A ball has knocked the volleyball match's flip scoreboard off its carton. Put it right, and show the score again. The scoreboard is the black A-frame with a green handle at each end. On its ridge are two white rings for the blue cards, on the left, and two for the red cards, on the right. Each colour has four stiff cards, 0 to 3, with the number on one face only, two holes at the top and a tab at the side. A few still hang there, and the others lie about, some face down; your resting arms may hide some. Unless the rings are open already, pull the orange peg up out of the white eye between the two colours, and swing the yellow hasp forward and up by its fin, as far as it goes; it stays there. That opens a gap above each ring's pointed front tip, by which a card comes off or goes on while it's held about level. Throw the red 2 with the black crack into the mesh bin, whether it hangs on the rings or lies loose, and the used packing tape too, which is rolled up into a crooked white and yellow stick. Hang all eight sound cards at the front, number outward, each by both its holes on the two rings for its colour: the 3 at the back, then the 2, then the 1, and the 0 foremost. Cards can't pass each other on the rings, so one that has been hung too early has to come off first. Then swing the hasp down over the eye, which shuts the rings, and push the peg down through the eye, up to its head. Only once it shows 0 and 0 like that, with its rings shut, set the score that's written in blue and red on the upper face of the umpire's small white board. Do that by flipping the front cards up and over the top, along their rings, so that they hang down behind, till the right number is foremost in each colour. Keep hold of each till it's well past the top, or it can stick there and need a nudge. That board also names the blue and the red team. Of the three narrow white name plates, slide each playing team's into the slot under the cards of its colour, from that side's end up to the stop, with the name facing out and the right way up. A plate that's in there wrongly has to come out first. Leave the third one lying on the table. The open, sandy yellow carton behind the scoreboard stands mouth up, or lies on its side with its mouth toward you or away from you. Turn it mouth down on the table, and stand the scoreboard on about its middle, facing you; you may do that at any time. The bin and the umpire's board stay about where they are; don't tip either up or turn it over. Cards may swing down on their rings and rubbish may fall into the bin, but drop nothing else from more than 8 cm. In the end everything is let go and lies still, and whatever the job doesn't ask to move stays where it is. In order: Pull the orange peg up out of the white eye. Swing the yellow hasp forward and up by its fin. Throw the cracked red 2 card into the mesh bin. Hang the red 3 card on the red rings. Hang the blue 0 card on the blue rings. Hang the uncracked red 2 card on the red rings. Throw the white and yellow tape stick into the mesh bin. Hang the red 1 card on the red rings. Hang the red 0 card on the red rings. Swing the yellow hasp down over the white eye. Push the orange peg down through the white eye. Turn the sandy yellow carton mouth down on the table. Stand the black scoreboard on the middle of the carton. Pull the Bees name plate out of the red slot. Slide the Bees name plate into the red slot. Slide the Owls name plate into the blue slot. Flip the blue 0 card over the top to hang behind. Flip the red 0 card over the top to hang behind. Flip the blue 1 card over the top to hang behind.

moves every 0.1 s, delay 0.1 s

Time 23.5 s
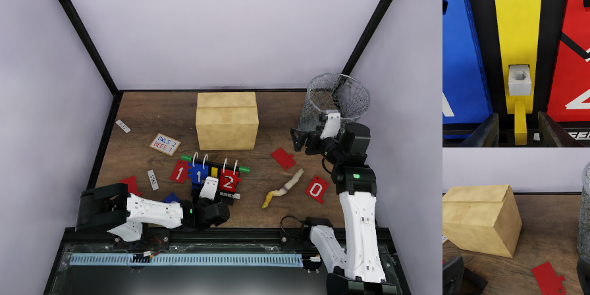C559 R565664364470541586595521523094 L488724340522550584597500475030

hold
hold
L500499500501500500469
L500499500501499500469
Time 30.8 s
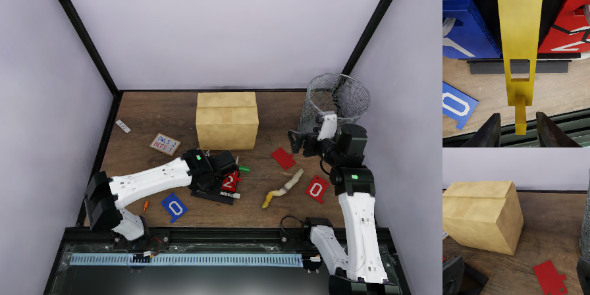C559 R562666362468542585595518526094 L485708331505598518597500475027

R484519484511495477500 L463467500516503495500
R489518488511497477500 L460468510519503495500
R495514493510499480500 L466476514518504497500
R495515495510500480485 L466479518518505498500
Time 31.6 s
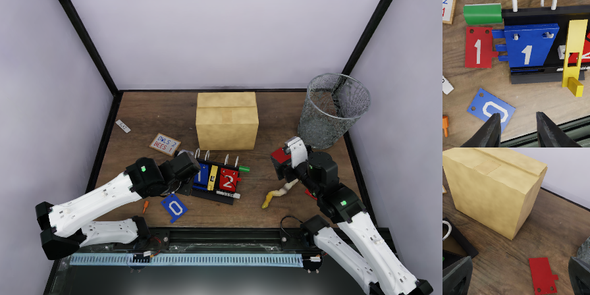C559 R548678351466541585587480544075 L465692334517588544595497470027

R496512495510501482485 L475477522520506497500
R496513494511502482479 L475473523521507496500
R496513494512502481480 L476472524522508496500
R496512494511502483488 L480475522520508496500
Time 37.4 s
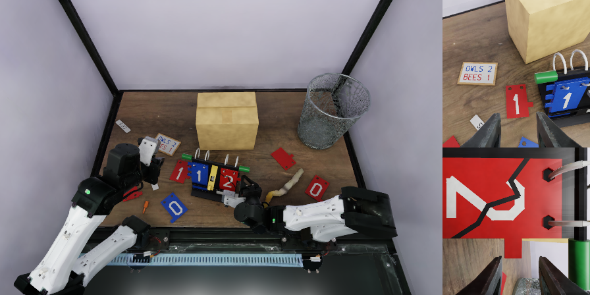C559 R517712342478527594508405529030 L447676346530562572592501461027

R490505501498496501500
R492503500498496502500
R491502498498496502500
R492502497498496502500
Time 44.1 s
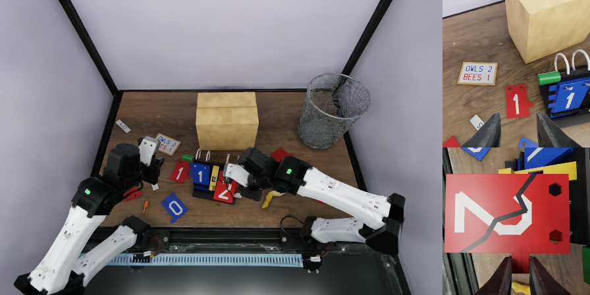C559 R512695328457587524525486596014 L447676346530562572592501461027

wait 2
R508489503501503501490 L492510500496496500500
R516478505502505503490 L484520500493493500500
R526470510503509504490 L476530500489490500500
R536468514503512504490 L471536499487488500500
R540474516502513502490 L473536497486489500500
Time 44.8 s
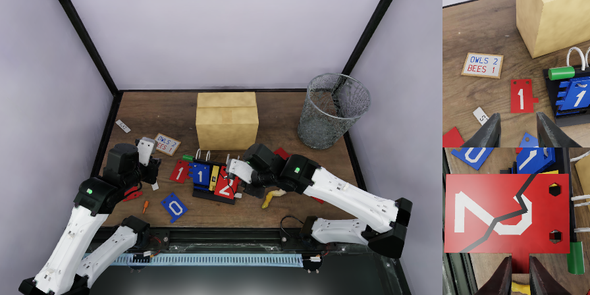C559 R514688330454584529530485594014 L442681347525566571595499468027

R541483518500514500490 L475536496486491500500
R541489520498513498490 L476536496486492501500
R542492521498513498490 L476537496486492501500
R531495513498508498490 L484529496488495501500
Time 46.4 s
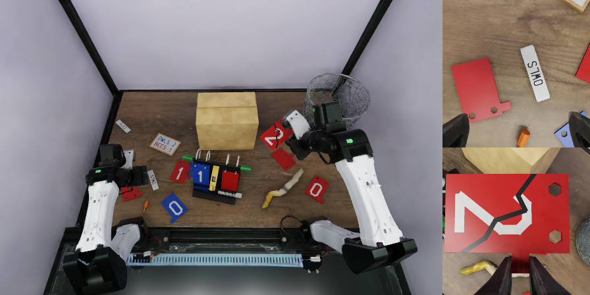C559 R556670360472579555579487560014 L414717346500592540599494513079

R524499515497506500490 L479524501492493501507
R526498516497507501490 L477525500491493502507
R534495522498510501490 L472529500490490502500
R526499517497507501490 L477524498492493502500
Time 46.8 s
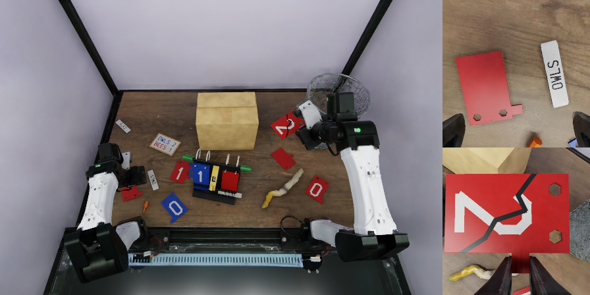C559 R565667366477578558586488550014 L408725347498595530597495522085

R525500516497507501490 L480521498493494502500
R527498517497507502490 L481517498494494503500
R534496521498510502490 L480520498492494502500
R527499516497508502490 L484517496493495502500
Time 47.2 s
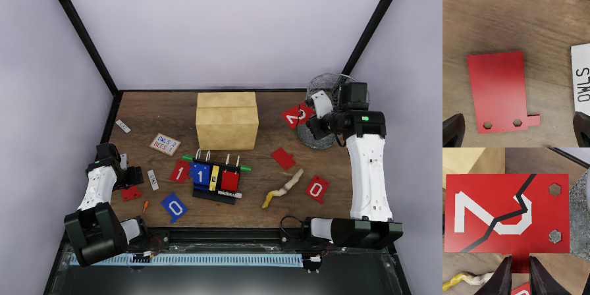C559 R574665373482578560591489540014 L404732347496597523596497528085

R526501515497508502490 L488509496496496502500
R527500517497509503490 L492502497499498502500
R535498522497511503490 L494501496
R528501517497509503490 L495501495
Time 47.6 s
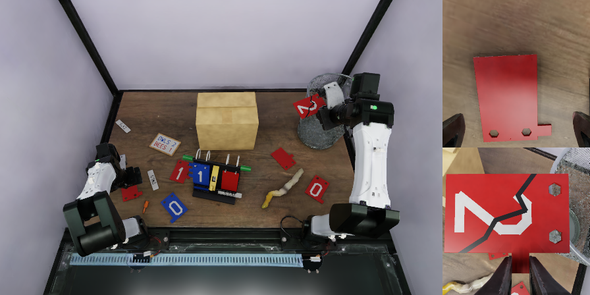C559 R582663378487577562594490533014 L402734348495598521595498530085

R527504516496510504490 L496502494498499501500
R529505516496511504490 L497502495
R536501521497513505490 L498502495
R529505516496510504490 L500501496
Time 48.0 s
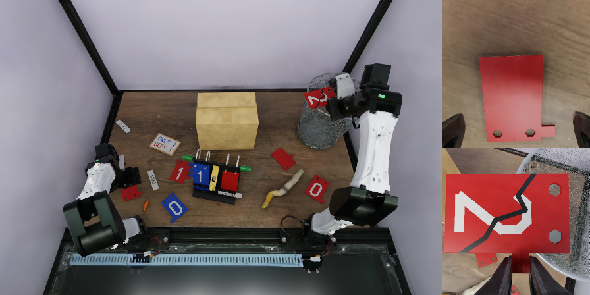C559 R591661385492577563597492523014 L401734347494598521595499532085

R529511515495510504490 L501501497
R526513514495510504490 L501501498
R529512515496511504490 L501500498
R529513514496511504490 L501500498
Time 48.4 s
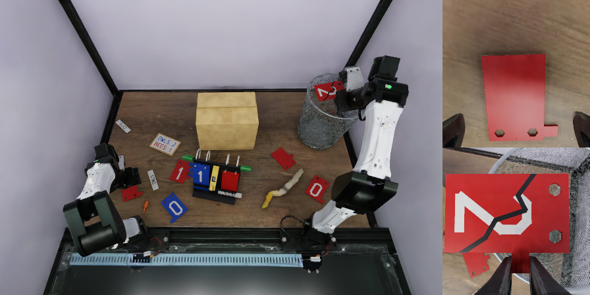C559 R599662392495578563599495514014 L400734347494598520595500532085

R521512508496508503490 L501500498
R518510506497507502490
R516509505497506501490
R517509505497506500490
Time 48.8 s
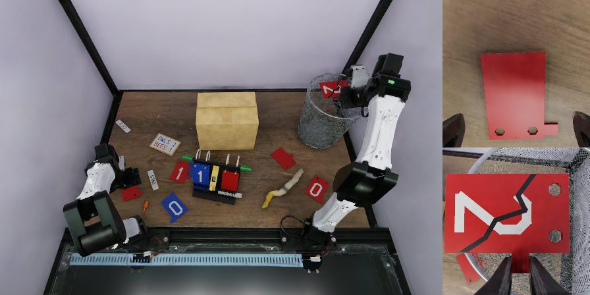C559 R604664396497579562600498507014 L400734346494598520595500531085

R517510506497506500490
R517511504497506500490
R516510504497505500490
R517509504498505500490
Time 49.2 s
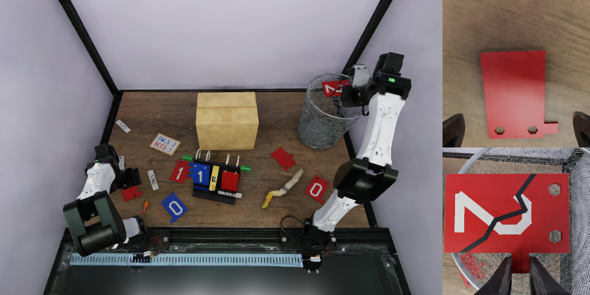C559 R606666397498579561600499504014 L400734346494598519595500531085

R516508505498505500490
R514508503498504500490
R512506502498504500490
R510506500498503499490
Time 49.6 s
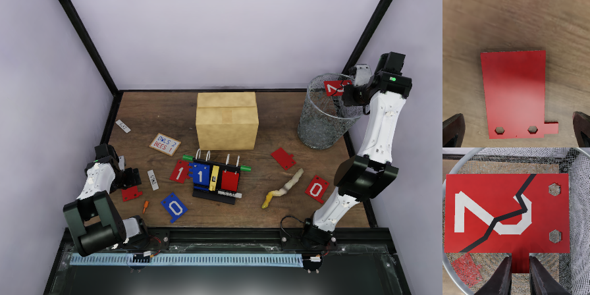C559 R608667399499580560600500502014 L400734346494598519595500531085

R509505500498503499490
R509506499498503499490
R508506499498503499490
R507506499
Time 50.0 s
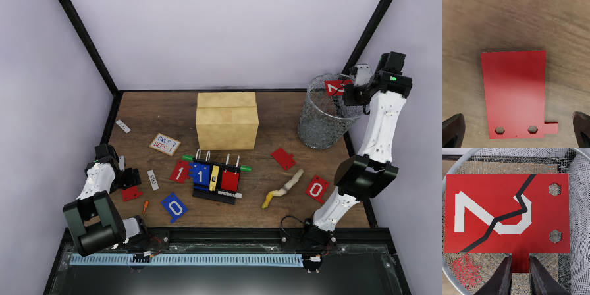C559 R609667399500580560600499501014 L400734346494598519595500531085

R505505500
R503504500
R501503500
hold
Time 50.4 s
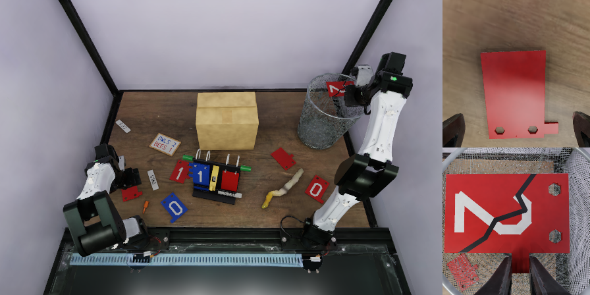C559 R611668399502581559600499499014 L400734346494598519595500531085

hold
R499500500500499501530
R499500500500499501530
R499500500500499501526
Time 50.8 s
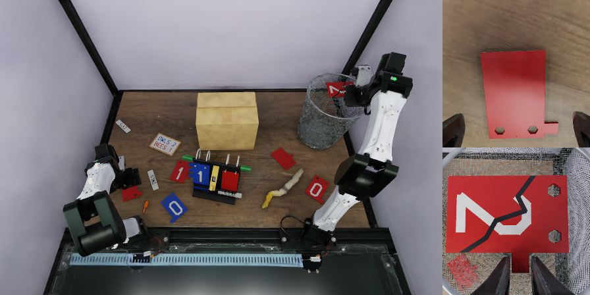C559 R611668399502581559600499499029 L400734346494598519595500531085

hold
R498500500
R498500500
hold
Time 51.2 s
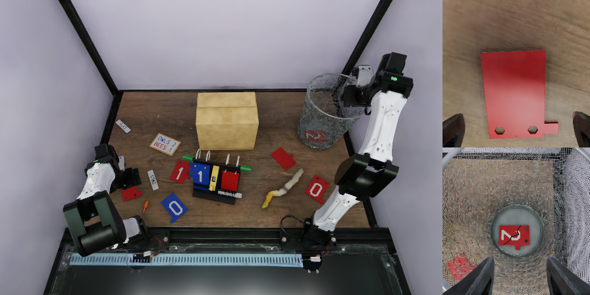C559 R611668399502581559600499499043 L400734346494598519595500531085

hold
hold
hold
hold
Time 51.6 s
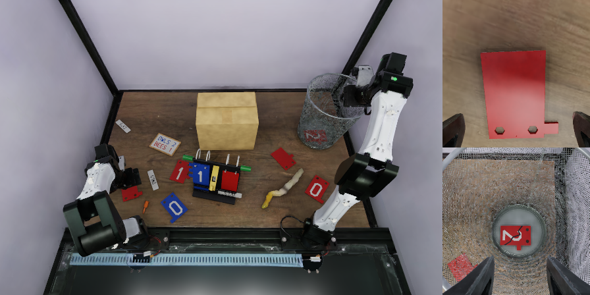C559 R611668399501581559600500499043 L400734346494598519595500531085

hold
L499506500
L499512499
L499512499
L499515498500499500500
L499515500
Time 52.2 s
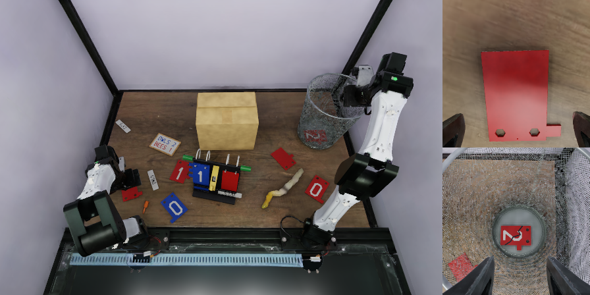C559 R611668399500581559600500499043 L400735346494598520595500532085

L498516500
L499516499
L499516499
L499515500
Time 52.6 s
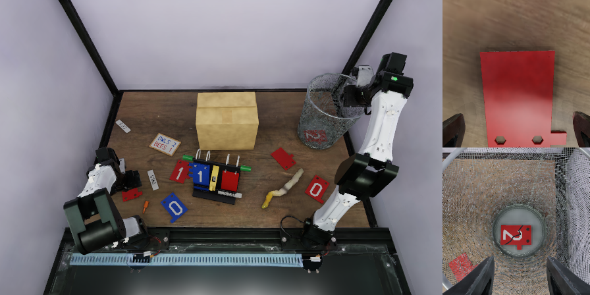C559 R611668399500581559600500499043 L400739345493598520594500533085

L500516500
L500513500
L500510500
L500507500
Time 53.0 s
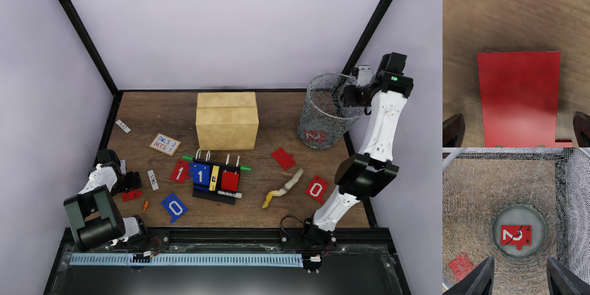C559 R611668399500581559600500500043 L399741346493598520594500533085

L500507499
L501507498
L501507498
L501506498
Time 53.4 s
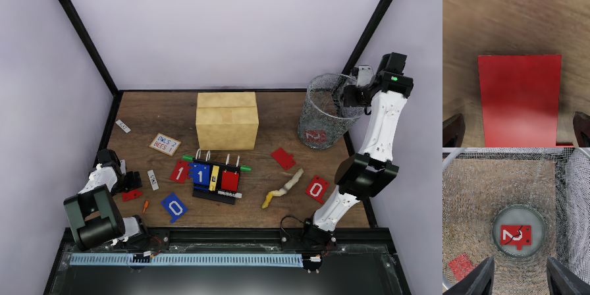C559 R611668399500581559600500500043 L399742346493598520594500533085

L501504499
hold
hold
hold
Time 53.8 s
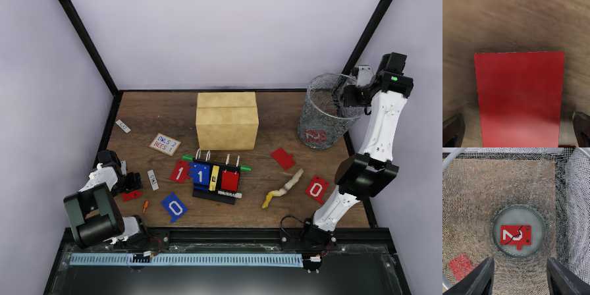C559 R611668399500581559600500500043 L399743345493598520594500533085

L501502500
L501504500
L501504500500500500460
L501504500500500500460
L500503498500500500460
L500503497499499500460
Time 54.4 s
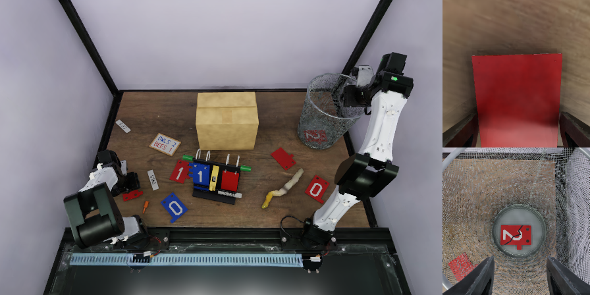C559 R611668399500581559600500500043 L400743346495598521595498532063

L500503497499500501460
L500503497499500501460
L500495497
L500486497
L500477497
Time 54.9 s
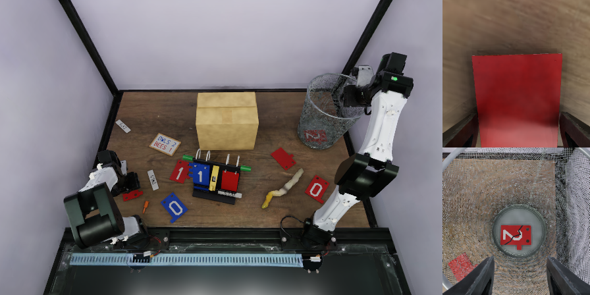C559 R611668399500581559600500500043 L400743346495598521595498532063

L499469498
L498471502
L498479502
L500488498
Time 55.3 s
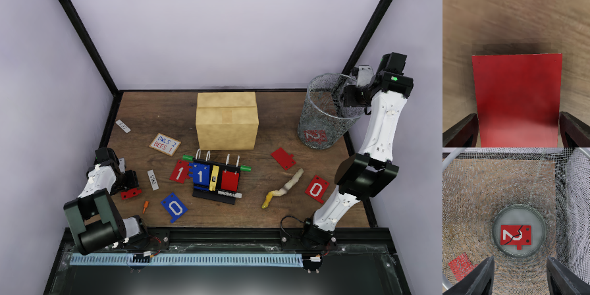C559 R611668399500581559600500500043 L400737346494598521595499532063

L500491498
L499490500
L498490501
L498491502
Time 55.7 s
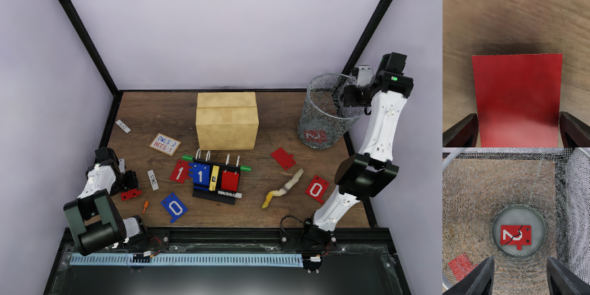C559 R611668399500581559600500500043 L400737345495598519595499532063

L498493503
L499496501
hold
hold
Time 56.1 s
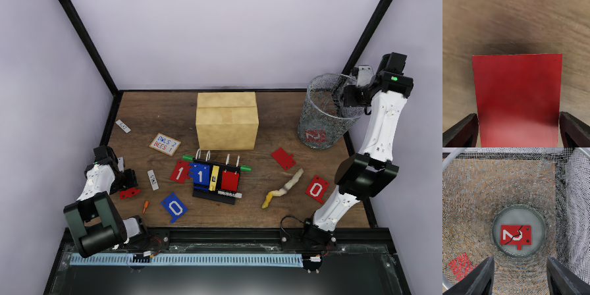C559 R611668399500581559600500500043 L400735345494598520595499533063

hold
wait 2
R499487495 L509492504504502497490
R499474490 L519484507508504494490
R491466482501501504500 L532472510513507490490
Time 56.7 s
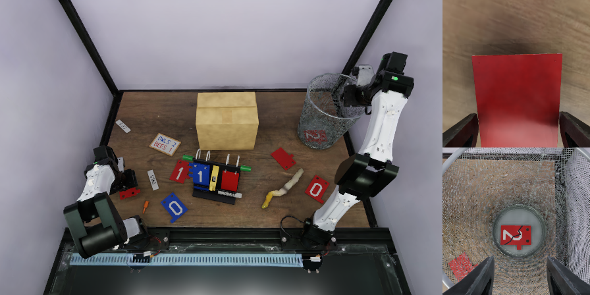C559 R611666398501580560600499500043 L400734345494598521595499532063

R482470476501501509500 L544465513516510487490
R470490473499501516500 L549465512516510485490
R462498473499502521500 L549468510514510483490
R461497475502502521500 L542476507511507484490
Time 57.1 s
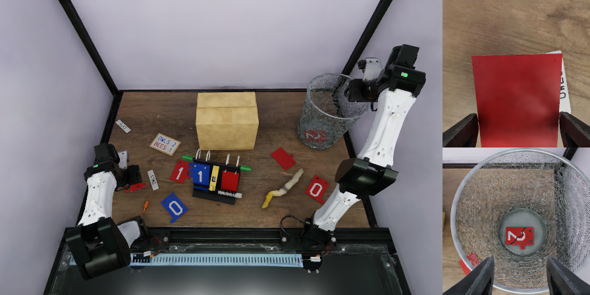C559 R607658393496579562600506499043 L411722349505592539597487519063

R458495477503502522500 L541476508510507484490
R457496481504502523500 L542474509511508484490
R460498487504501522500 L539473509511507485490
R459499488503501523500 L539471510512507484490
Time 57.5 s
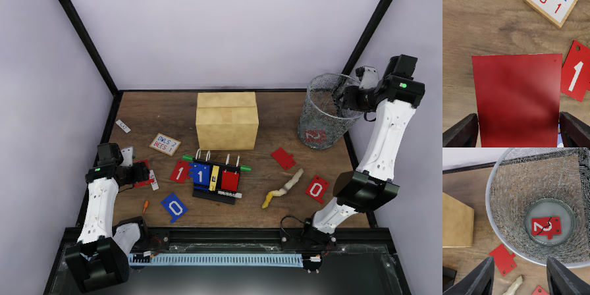C559 R599657386486576563598522496043 L420715351516587547597476511063

R457498488503500524500 L540470510512508484490
R458499489502500522500 L537472510511508485490
R457498487501500523500 L538469511513508485490
R455497486500499524500 L539465513514508484490
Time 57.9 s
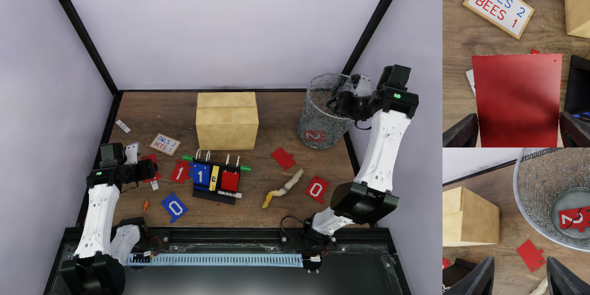C559 R589658382473572564592539494043 L430708352529579554594466500063

R459499487500499522500 L536466514514508485490
R458500485498498523500 L537463515515509484490
R457500485497498524500 L537461516516509484490
R460500486497497522500 L536463515515509485490
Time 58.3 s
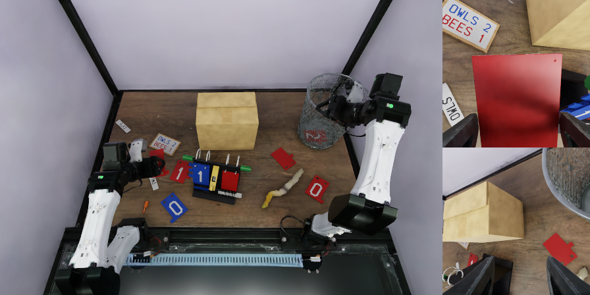C559 R578658377459566563582557494043 L440699354542568560589456487063

R458500485495497523500 L537460515516510485490
R457499483494496524500 L538458515517510484490
R460500484494496522500 L535460515516509485490
R459501483492496522500 L537457514517510485490
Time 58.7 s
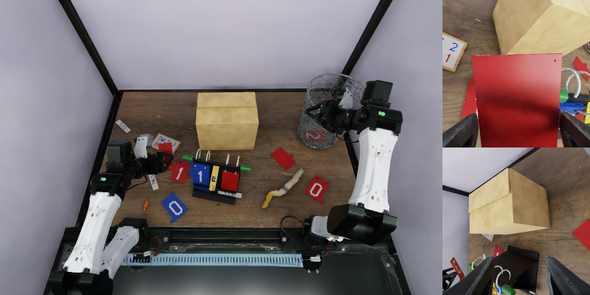C559 R567659372446560560570571493043 L450691356555555563582449474063

R458500482491496523500 L538457514517510484490
R462501484491496521500 L535461513516510485490
R461501482490495521500 L538461513516510485490
R460500482489494521500 L539463513516511484490
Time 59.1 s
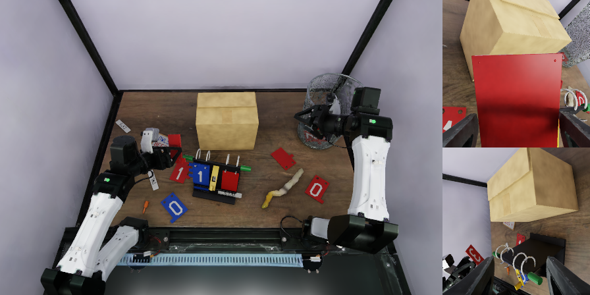C559 R559659369437555555560580490043 L458682358564542565575445462063

R463502483489494519500 L536470511514510486490
R462502481487494520500 L538474511514510485490
R461501480486494520500 L541477511514511485490
R465501482487494518500 L537480509513510486490
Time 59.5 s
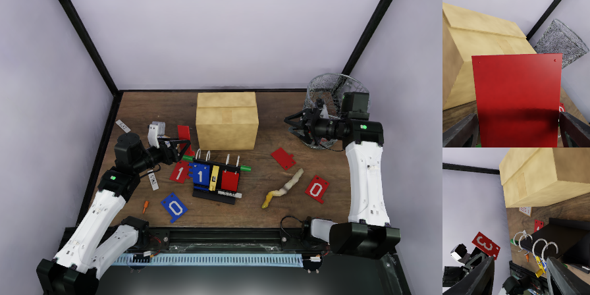C559 R548660364425548546546587483043 L470673361575524562562443446063

R464500481486493518500 L539478509515510485490
R463501481485493518500 L540477508516510484490
R466503482485493516500 L536477505515509486490
R465502480484492516500 L538476505516509485490
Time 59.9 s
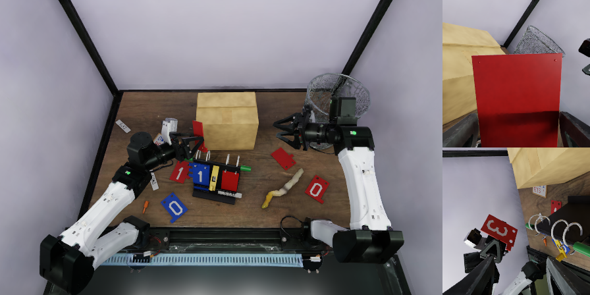C559 R537661359417542536535590475043 L482670363583511554550443435063

R464500480483491516500 L539476504517509483490
R468501482485492514500 L534480503515507485490
R465502480483491514500 L531483502514507485490
R467501481483491513500 L524479500514505486490
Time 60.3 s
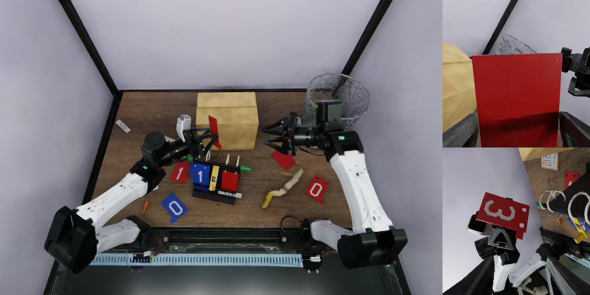C559 R529661355410536525526590465043 L493667365588497548539446426063

R470501482485492512500 L519480499513504487490
R473502486487493510500 L512485497509503490490
R477503490490495507500 L505487497506502492490
R477503491492495506500 L501489497504501494490
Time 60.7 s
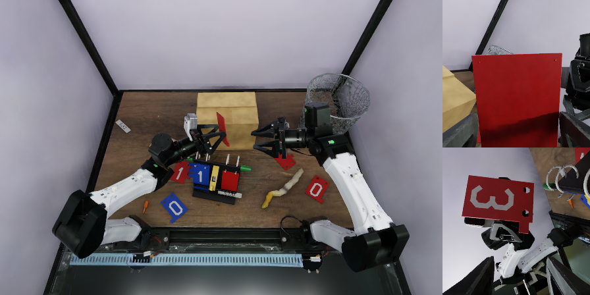C559 R521662352406531517522588457043 L498665365589488544533449420063

R480503492493496505500 L501494498503501495490
R486506494494497504500 L501497498502501496490
R488507497495499502500 L501498498501501497490
R489508498496499501500 L501500498
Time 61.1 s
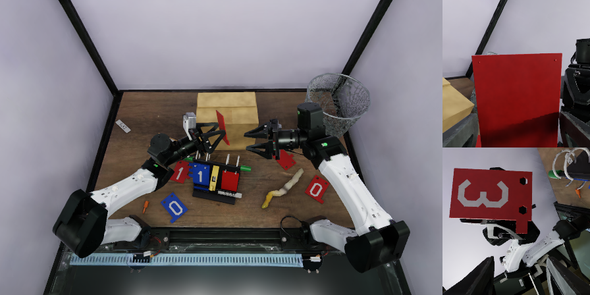C559 R516661350405527512519587455043 L498662365589483543531450419063

R488509498496499501500 L501502498
R488511499496500500500 L501503499
R488513500496500500500 L501505500
R490512501496500499500 L500503500
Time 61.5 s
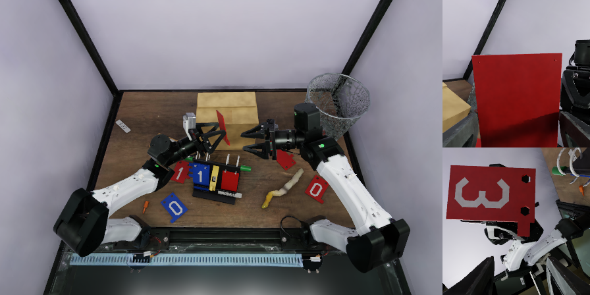C559 R513661349404526511519587455043 L498662365589482543529450419063

R493512501496500499500
R496512501496501499500
R496511500496500499500
R496510499496500500500
